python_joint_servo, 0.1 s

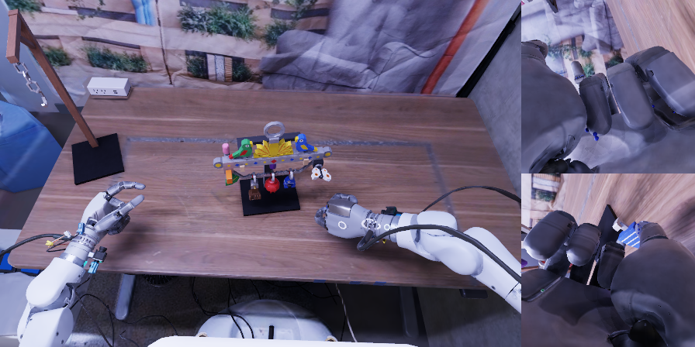R joints -51 -70 -31 -115 -111 21 -22, 488 -155 79, 79 4 -61, -7 -99 -15, 22, tips -47 -149 238, -46 -180 238, -19 -135 143, 4 -133 146, 21 -137 140. L joints 81 31 -10 -86 -38 -25 -28, 447 329 183, 29 -96 2, 89 26 -37, 35, tips -82 144 217, -82 188 217, -35 141 113, -14 141 110, 7 145 107. Camera 30 10 881, 58 4 -81, 6 -100 0
right.servo_j([-0.891, -1.227, -0.536, -2.008, -1.934, 0.363, -0.379])
right.gripper.move(0.022)
right.move_thumb(-0.047, -0.149, 0.238)
right.move_index(-0.046, -0.180, 0.238)
right.move_middle(-0.019, -0.135, 0.143)
right.move_ring(0.004, -0.133, 0.146)
right.move_little(0.021, -0.137, 0.140)
left.servo_j([1.407, 0.537, -0.168, -1.507, -0.671, -0.430, -0.493])
left.gripper.move(0.035)
left.move_thumb(-0.082, 0.144, 0.217)
left.move_index(-0.082, 0.188, 0.217)
left.move_middle(-0.035, 0.141, 0.113)
left.move_ring(-0.014, 0.141, 0.110)
left.move_little(0.007, 0.145, 0.107)

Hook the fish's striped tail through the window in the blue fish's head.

right.servo_j([-0.897, -1.154, -0.576, -1.966, -2.126, 0.215, -0.399])
right.gripper.move(0.000)
right.move_index(-0.046, -0.180, 0.239)
left.servo_j([1.408, 0.538, -0.169, -1.508, -0.672, -0.429, -0.493])
left.gripper.move(0.038)
left.move_ring(-0.014, 0.141, 0.109)
